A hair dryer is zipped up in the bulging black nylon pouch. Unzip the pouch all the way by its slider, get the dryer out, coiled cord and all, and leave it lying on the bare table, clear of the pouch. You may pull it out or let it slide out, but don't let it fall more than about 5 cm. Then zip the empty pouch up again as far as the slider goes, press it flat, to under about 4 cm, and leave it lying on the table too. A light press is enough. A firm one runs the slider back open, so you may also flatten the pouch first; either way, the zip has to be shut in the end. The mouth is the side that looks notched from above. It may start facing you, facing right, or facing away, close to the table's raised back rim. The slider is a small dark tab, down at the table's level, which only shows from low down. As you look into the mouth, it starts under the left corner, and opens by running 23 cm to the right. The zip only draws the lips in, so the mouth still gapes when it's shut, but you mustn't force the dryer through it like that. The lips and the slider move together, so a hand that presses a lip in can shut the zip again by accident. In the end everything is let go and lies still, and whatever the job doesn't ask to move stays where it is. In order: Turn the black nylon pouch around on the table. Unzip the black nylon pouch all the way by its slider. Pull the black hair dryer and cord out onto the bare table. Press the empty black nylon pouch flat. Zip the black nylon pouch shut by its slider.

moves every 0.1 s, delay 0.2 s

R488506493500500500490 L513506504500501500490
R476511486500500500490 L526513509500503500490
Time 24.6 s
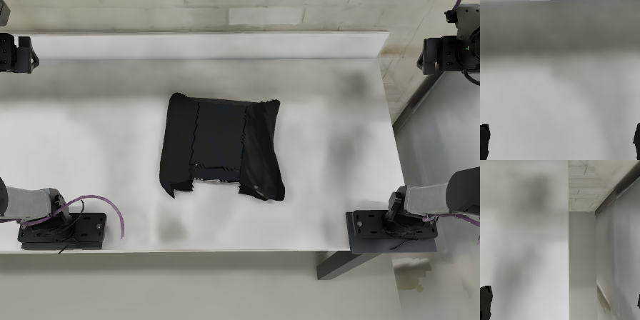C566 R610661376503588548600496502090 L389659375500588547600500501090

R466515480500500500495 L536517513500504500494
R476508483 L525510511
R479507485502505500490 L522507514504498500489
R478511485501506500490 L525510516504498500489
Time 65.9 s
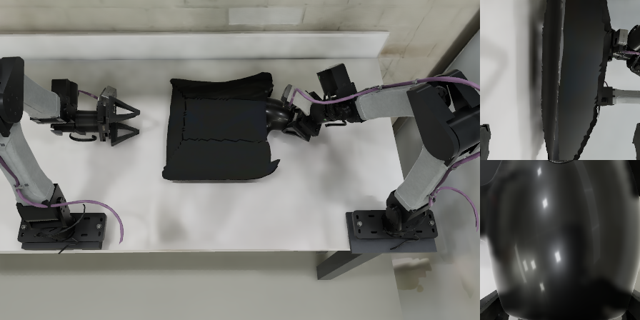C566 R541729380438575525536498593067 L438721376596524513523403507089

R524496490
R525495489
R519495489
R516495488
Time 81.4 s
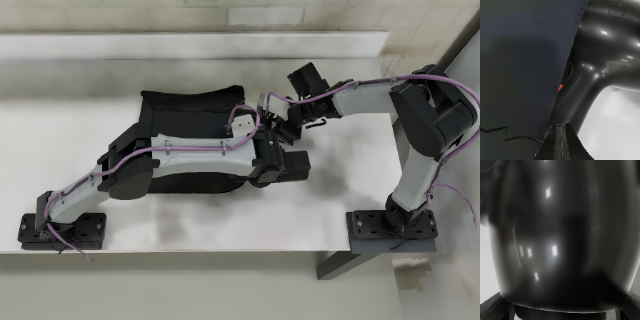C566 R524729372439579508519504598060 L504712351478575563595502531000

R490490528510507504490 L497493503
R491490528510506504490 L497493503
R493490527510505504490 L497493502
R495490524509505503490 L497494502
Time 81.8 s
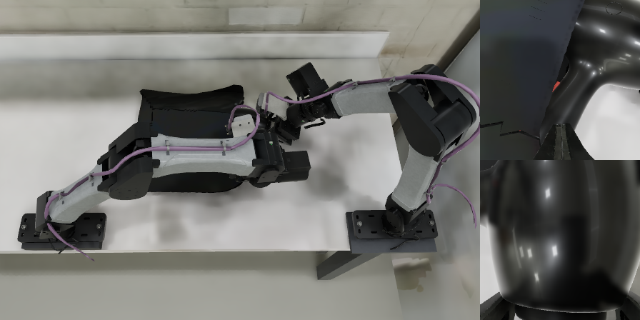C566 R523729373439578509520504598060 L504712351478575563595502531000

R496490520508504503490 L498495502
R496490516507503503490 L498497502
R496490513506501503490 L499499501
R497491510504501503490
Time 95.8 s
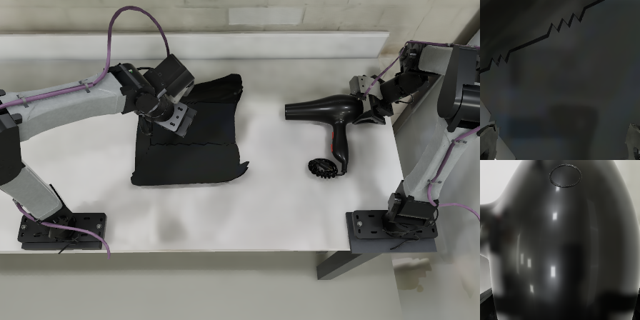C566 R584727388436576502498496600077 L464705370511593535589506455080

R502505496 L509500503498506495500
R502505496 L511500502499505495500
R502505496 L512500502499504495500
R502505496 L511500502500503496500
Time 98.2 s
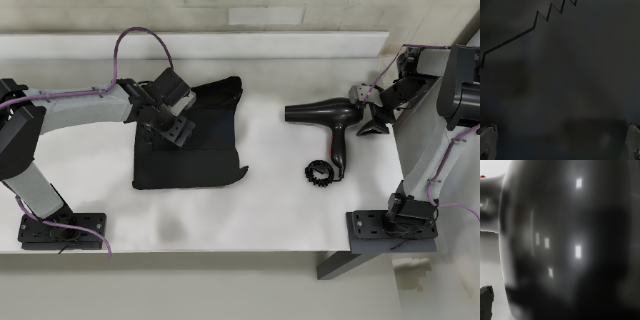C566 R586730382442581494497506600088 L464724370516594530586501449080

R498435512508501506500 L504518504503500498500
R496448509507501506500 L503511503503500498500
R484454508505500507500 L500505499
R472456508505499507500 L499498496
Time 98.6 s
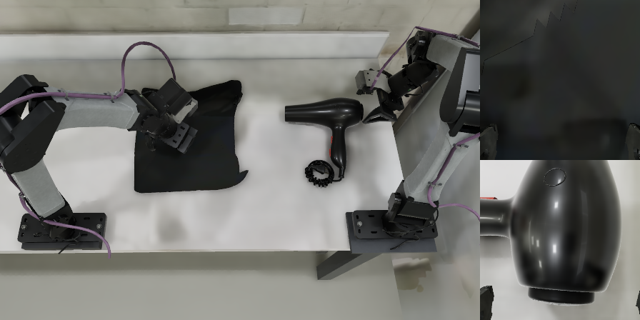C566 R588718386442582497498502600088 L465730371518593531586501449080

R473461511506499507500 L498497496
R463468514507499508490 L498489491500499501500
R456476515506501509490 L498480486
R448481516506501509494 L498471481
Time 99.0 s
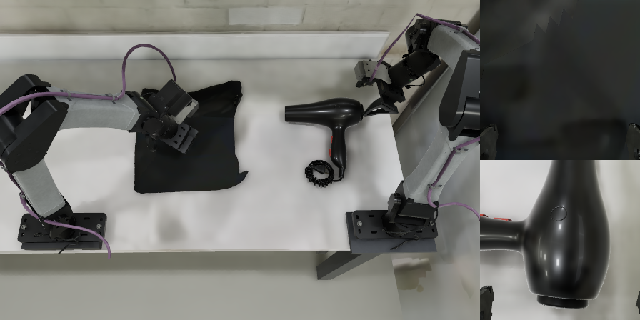C566 R583710386442581495496504600085 L466731371518593531586500449080

R456482518508501509500 L499472485501498500500
R457483520509502509493 L498480480501492500500
R455484522509502509493 L497489473501486501500
R449485522508502510500 L497493464500483501500
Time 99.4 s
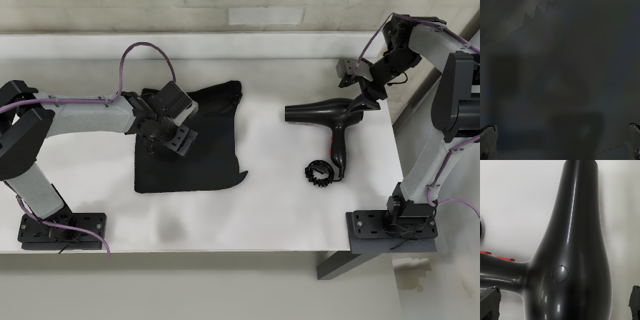C566 R571710386441581492495506600077 L466725367518593531586500449080

R454485520508501510500 L494495470500484501500
R454485522508502510492 L489497471500481502500
R452486523507502510492 L489498469500480502500
R445487524507501511500 L488499464500478502500
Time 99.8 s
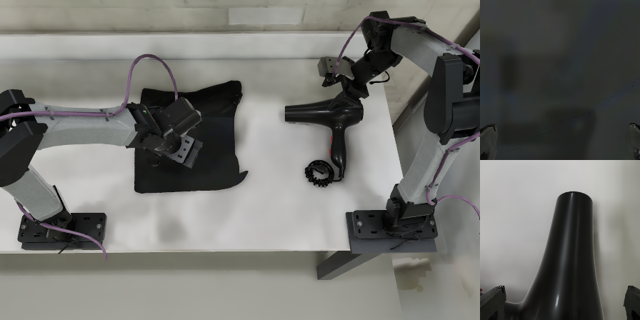C566 R560710387441580493495505600070 L469724357515593533591500459080

R452487522507500511500 L488498470500482502500
R452487523507500511493 L486498472501480502500
R450486524506501511493 L486498470501479503500
R443486524507500512500 L487498466501478503500
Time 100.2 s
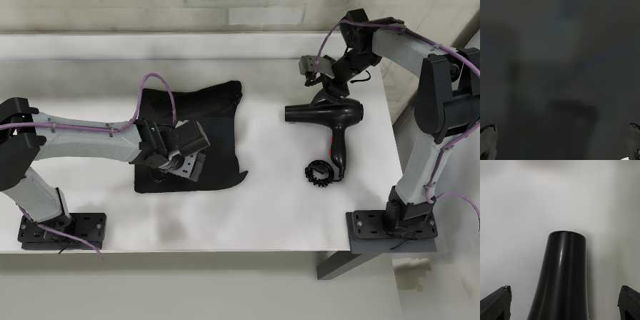C566 R549711389440580493495505600063 L469724347510594533596500472080

R450485520506499512500 L488497472501482502500
R451487520506499512492 L489498474501479502500
R449488521506500512492 L491498472502477502500
R446489521506499512500 L491499469502477503500
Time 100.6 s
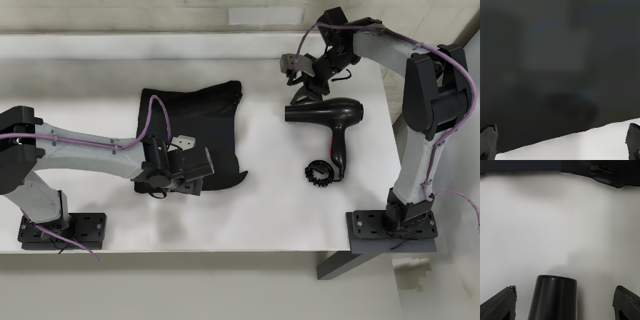C566 R537712391439579493495505600056 L469724336505594533599500487080

R446499517506498512500 L490509474502481504500
R450506518506499511500 L487518484502484504500
R458513517506500510500 L487520495503489504500
R463513516506500510500 L488518500503492503500
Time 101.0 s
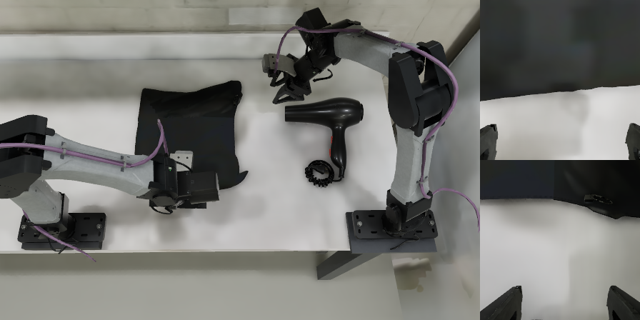C566 R526716392438578492494506600052 L470726327500594533600500500080

R468508516508499510500 L489515502503495503500
R475500515508499510500 L489510502503497503500
R478500512507499509500 L489508502503498503500
R479501510506499508500 L488507502503499503500
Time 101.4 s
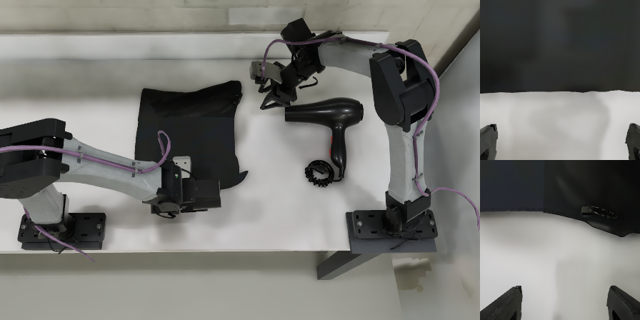C566 R519724393437577492495506600052 L469731327497595532600500508080

R479503508506498508500 L488507502503499504500
R480503507505498508500 L488507502503499504500
R481501507505498508500 L488506502503499504500
R481499508505498508500 L487506502503499504500
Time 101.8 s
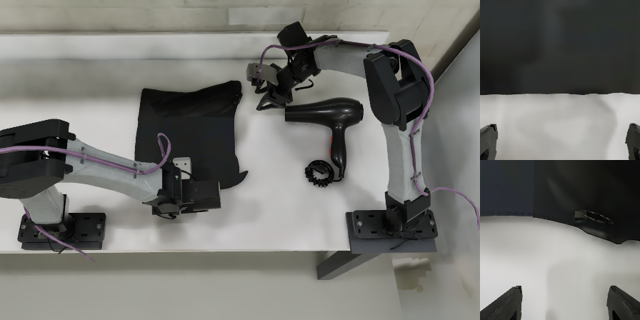C566 R517727394436577493496505600052 L470733327498595533600499508080

R481498508506497508500 L487505502503499505500
R481499507505497507500 L487506503503499505500
R482496507505497507500 L487505503503499505500
R483493507505498508500 L488504502503499504500
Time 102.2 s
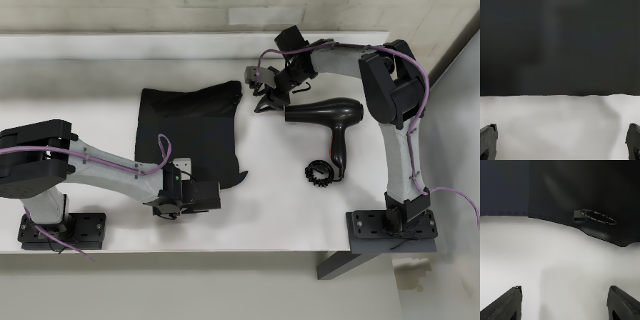C566 R516730394436577494496505600052 L470733327498595533600499508080

R483489508506498508500 L487503502503499505500
R484488509506498508500 L487503502503499505500
R484488508506498508500 L486503502503499505500
R484488507506497508500 L486502502503499505500
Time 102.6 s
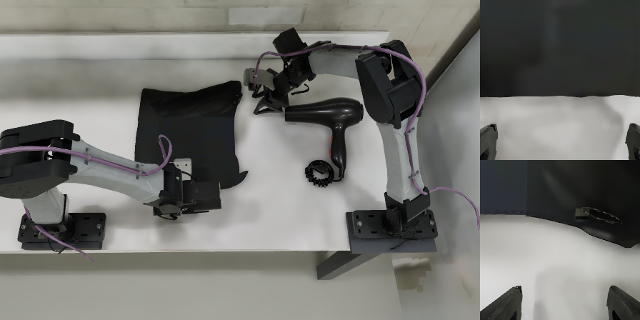C566 R516731394436577493496505600052 L470734327498595533600499508080

R486489506505497507500 L487502502503499505500
R489490504504498506500 L490501501502500504500
R492492504502498505500 L494500500
R495494503502499504500 L495500500
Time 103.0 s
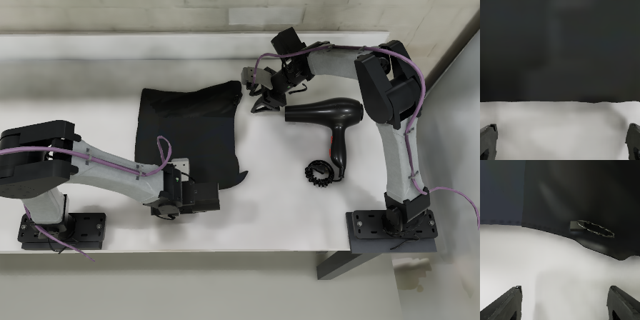C566 R514731395434575495495502600052 L468734327496594535600501509080

R497496502 L498500499
R499497501
hold
hold
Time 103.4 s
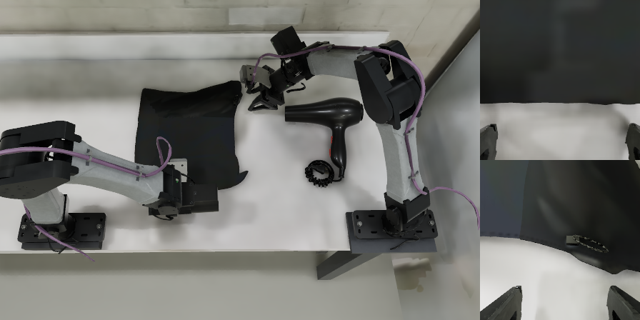C566 R512729396431572496494500600052 L466734327494593535600503509080

hold
R496506504
R491512507
R490513507
R488515505500501500500
R489514503
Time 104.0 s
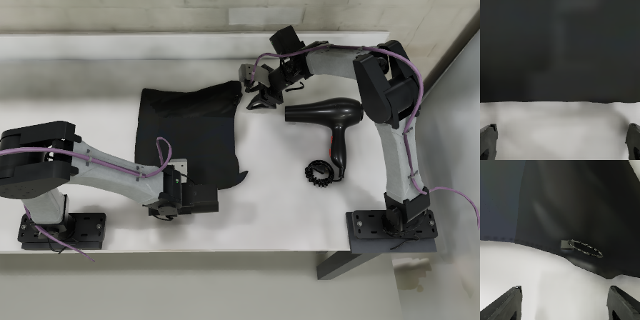C566 R510730397430572496493499600052 L466734327494593535600503509080

R488512505
R490510506
R492508505
R492507503
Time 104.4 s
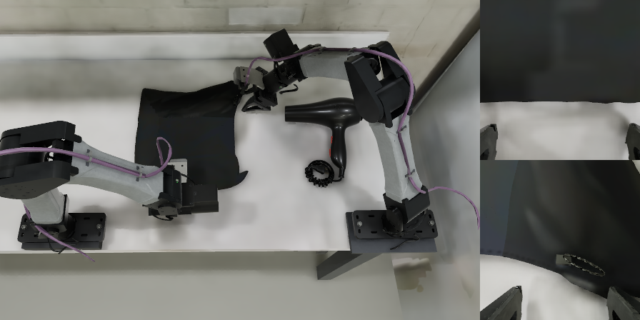C566 R506733398430571496493499600052 L466734327494593535600503509080

R491507503
R491509502
R492509502
R496509503
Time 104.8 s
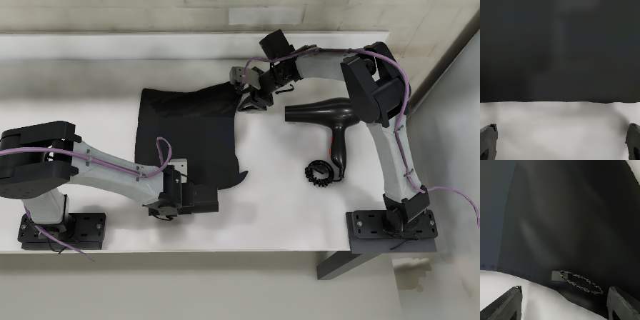C566 R504733398429571495493499600052 L466734327494593535600503509080

R499508504
R500507504
R501507504
R501507504
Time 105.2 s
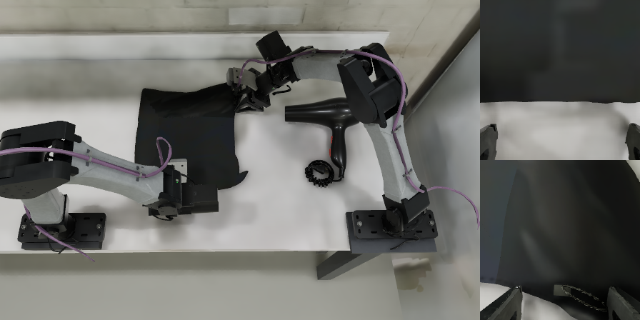C566 R502734397429571495493500600052 L466734327494593535600503509080

R501507504
R501507503
R501505502
R500502501
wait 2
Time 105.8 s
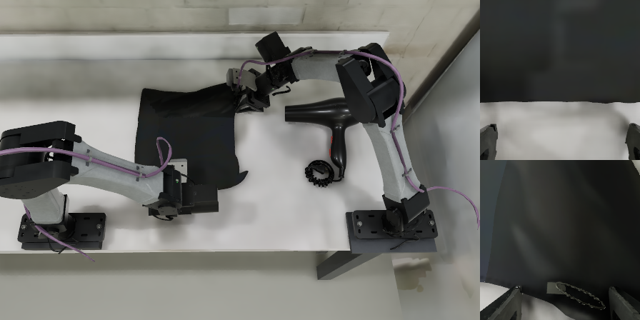C566 R503736398431572496494500600052 L466734327494593535600503509080

hold
hold
hold
R500500500500499501460
R500500500500499501460
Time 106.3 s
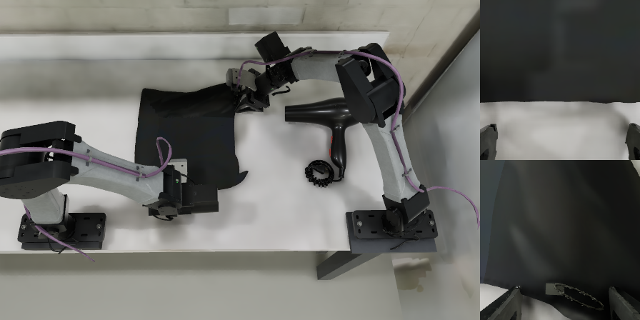C566 R503735398431572497494499600052 L466734327494593535600503509080

R500500500500500501472
R500500500501500500486
R500500500500499500487
R501500499500500500487
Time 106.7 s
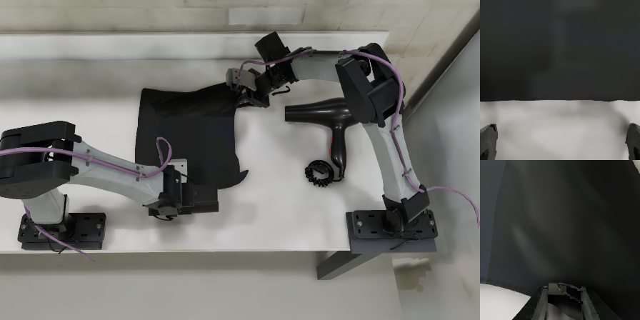C566 R502735398431572497494499600019 L466734327494593535600503509080

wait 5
R501499498
R500499498
R500496493
R499493488
R500493480
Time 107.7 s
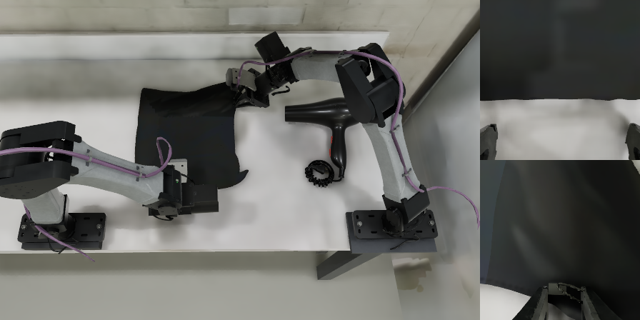C566 R502736398430572497494499600019 L466734327494593535600503509080

R500493475500499500490
R500493473
R499493474
R499493475
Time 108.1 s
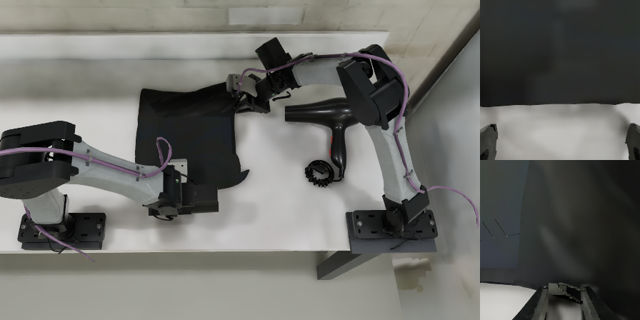C566 R503736391430571496492499600019 L466734327494593535600503509080

R499493475
R499493474
R499493473501502500490
R499493472
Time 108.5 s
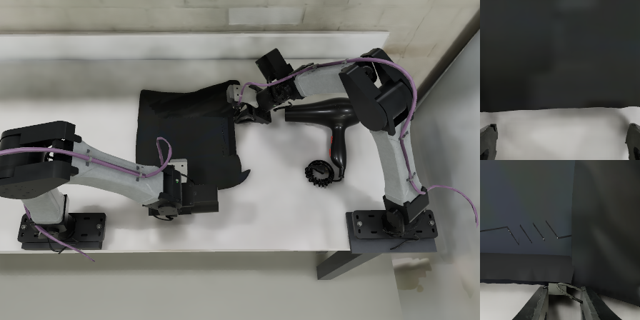C566 R503736383430571495492499600019 L466734327494593535600503509080

R499493472
R498493471
R498493471
R498493470
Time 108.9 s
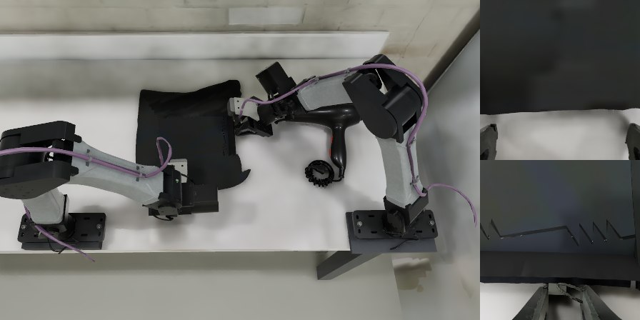C566 R504736373430571495492498600019 L466734327494593535600503509080

R498493470
R498494470
R498494470
R498494470
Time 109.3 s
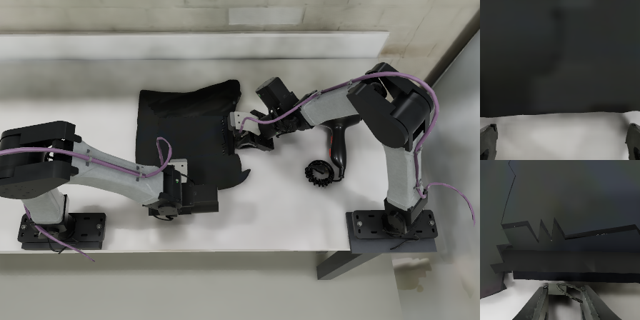C566 R504736362430571495491498600019 L466734327494593535600503509080

R498494470
R498494470
R498495471
R498495482
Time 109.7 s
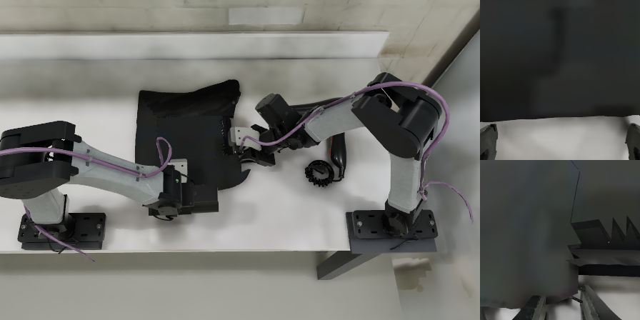C566 R504736351430571495491498600019 L466734327494593535600503509080

R498495484
R498495485
R499495483
R499495488
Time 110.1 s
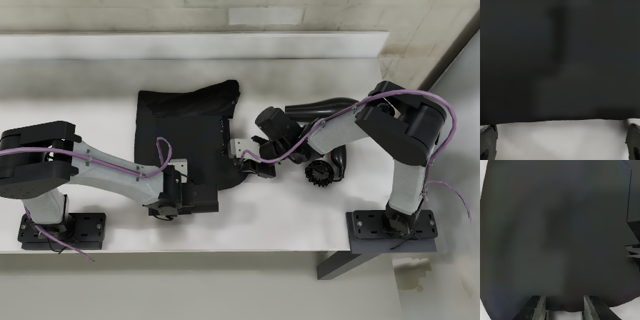C566 R504736345430571496492498600019 L466734327494593535600503509080

R499495491
R499496492
R499496491
R499496490
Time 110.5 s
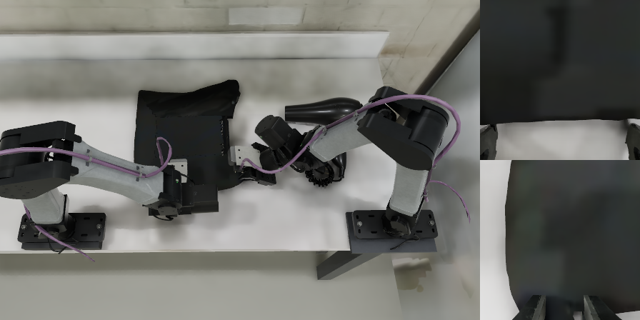C566 R504736341430571496492498600019 L466734327494593535600503509080

R499496491
R500496490
R500496490
R500496491
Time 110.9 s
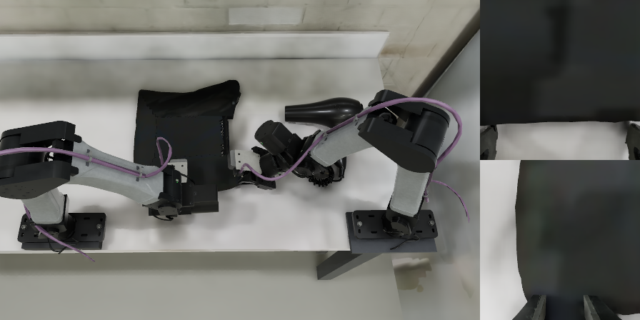C566 R504736339430571498493497600019 L466734327494594535600503509080

R500496493
R500496493
R500496493
R500496493
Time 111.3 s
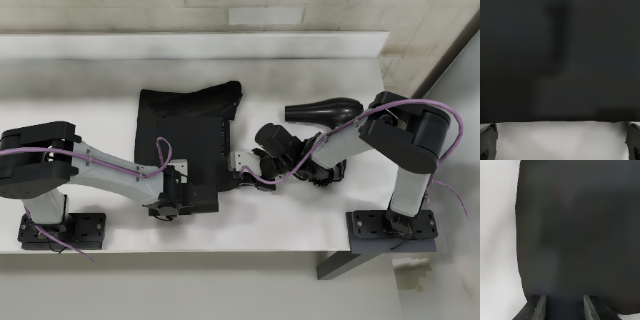C566 R504736338430571499495497600019 L467735327494594534600503509080

R500496494
R499496496
R499497497 L499500502
R498497497 L499500502
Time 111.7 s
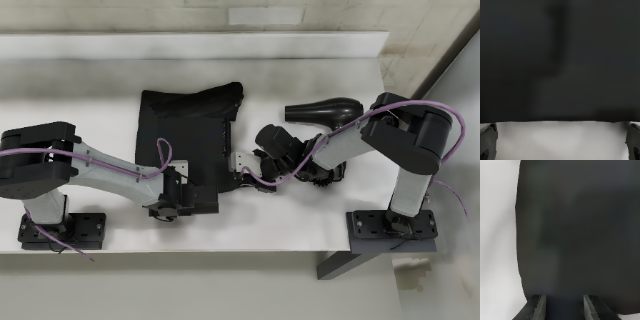C566 R505736337430572499496497600019 L467734326495594535600503508080

R498497497 L498500502
R498497498 L498500502
R498497498 L498500502
R498498498 L498500502
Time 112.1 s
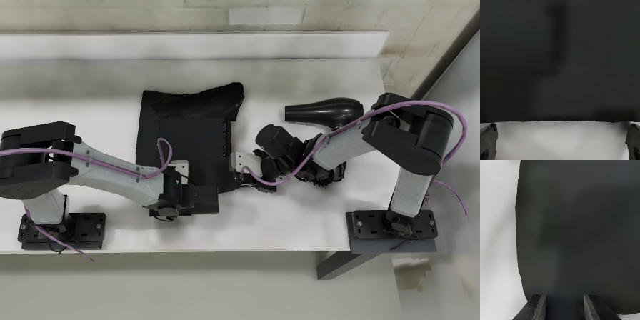C566 R505735337431572499496497600019 L467734326495594535600503508080

R498498498 L498500502
R498498498 L498500502
R498498498 L498500502
R498498498 L498500502
R498498498 L498500502
R498498498 L498500502
R498498498 L498500502
R498498498 L499500496
R498499498 L499500490
R498499498 L499500484
R498499499 L500500480
R499499502 L500486482
R500500505 L500472484
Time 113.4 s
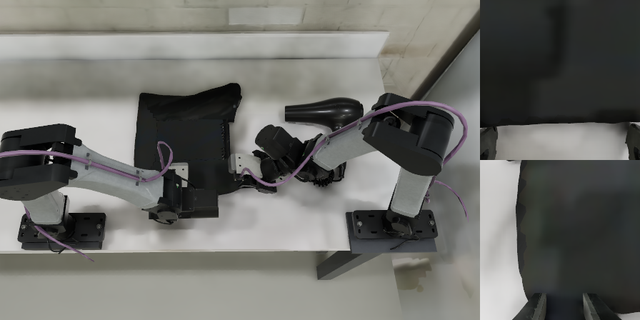C566 R504735335430571496492497600019 L467734323495593535600503507080

R501501507501503500505 L498458487
R501502508501504499500 L496449489
R502502509502504498500 L493451491
R503503510502505498514 L482457491
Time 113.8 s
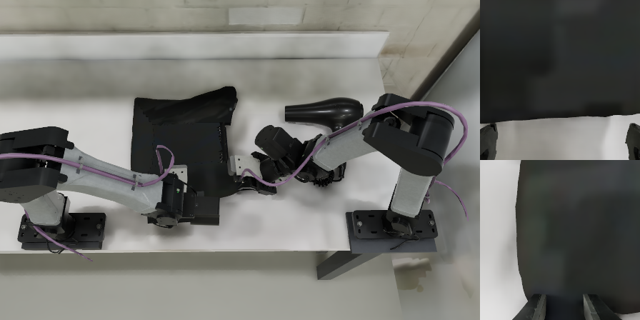C566 R504734334429570493490499599019 L468725322495593537600502510080

R504502510502505498512 L471463491497501503500
R505502510502505498508 L468467491497502503500
R509501508502504499506 L465468491497502502500
R514501507502503499506 L461471492497502503500
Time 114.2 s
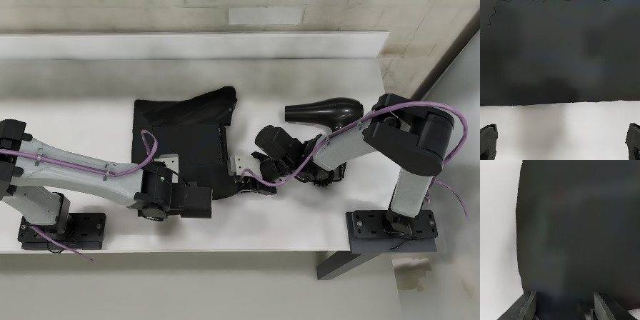C566 R504734334429570494490499600031 L463713322496592538599500511080

R518501506501503499500 L459475492497502504500
R524502507501503498500 L456475492496502504500
R527502506 L456475492496502504500
R529502504 L457476492496502505500
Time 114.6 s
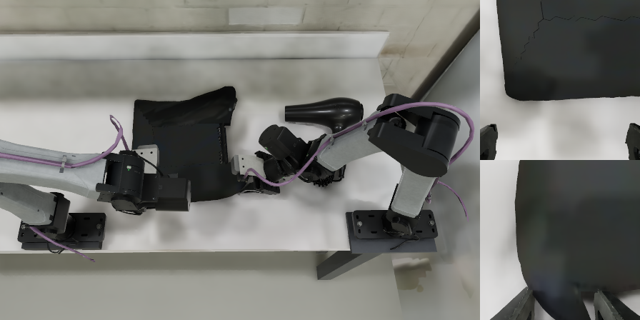C566 R507734335429570496492498600036 L453703322497592538599499511080

R529492503 L468486492496502505500
R528483501 L480494491496502505500
R522485500 L490500491496502504500
R518487497498499497500 L495501490496503502500
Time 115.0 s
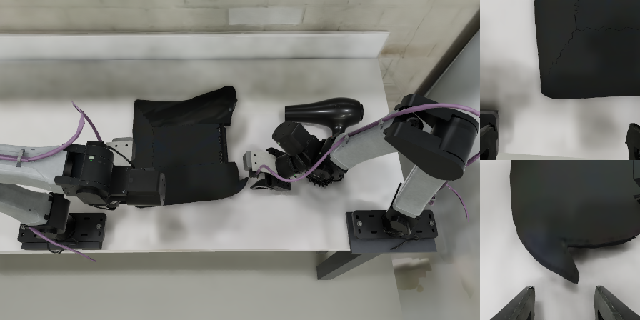C566 R514730338428569498494495600036 L444697322495592538599501511080

R516495494496500494500 L497501490496503501500
R515494494496500494500 L497501490496503501500
R511491497497501496500 L497501491496502501500
R508491500497501497500 L498501493497501501500
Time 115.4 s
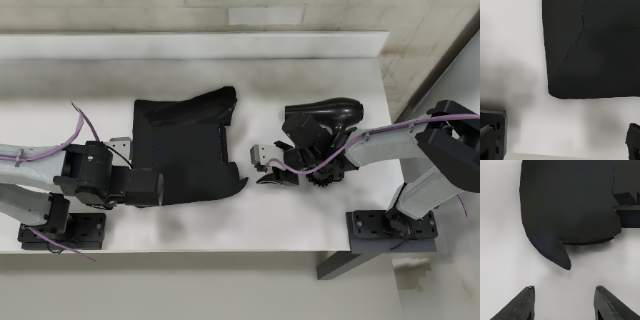C566 R517723337428569498492495600036 L443697322494592538599502510080

R507493501497501497500 L499500495
R506494501497501496500 L500500497
R506494501498501497500
R505493501498501497500
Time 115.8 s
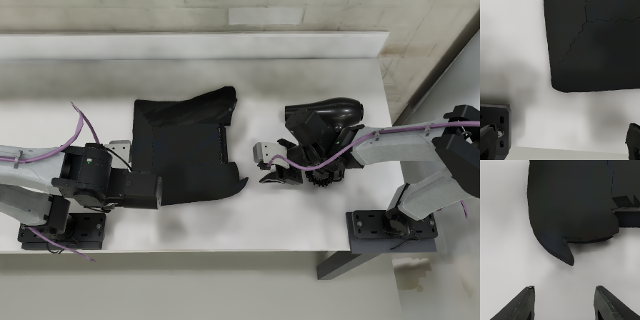C566 R518720337428569497492496600036 L442697320494593536600504509080

R505493501498501498500
R505496502498501498500
R504499502
R504501502
